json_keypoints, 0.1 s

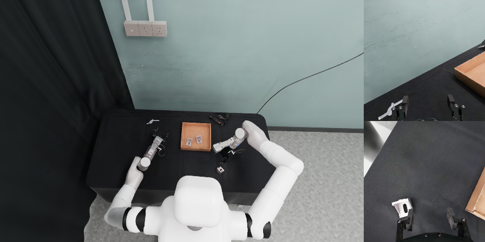R 423 -161 84, -24 45 -86, 88 47 0, 59. L 583 209 90, 94 -33 -11, -34 -89 -30, 70. Camera -115 44 1337, 54 2 -84, 5 -100 0
{"right": {"points": [451.9, -215.3, 186.9, 388.1, -180.2, 83.7, 457.5, -142.8, 83.6]}, "left": {"points": [470.4, 248.4, 103.1, 567.6, 169.2, 76.7, 598.5, 249.4, 103.6]}}

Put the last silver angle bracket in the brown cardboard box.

{"right": {"points": [436.1, -245.6, 180.0, 365.6, -221.5, 77.8, 427.8, -171.4, 77.9]}}
